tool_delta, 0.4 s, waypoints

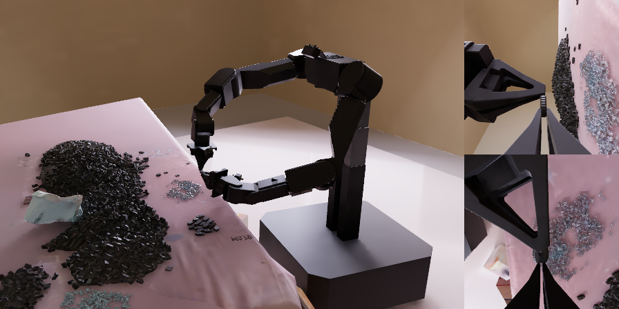R -121 693 1748, -8 100 -3, -94 -8 -34, 2. L -105 706 1713, -70 -12 71, -11 99 5, 6. Camera 791, 0 34 94, 100 0 0

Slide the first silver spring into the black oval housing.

R505500500501500500498 L500499501500500500494
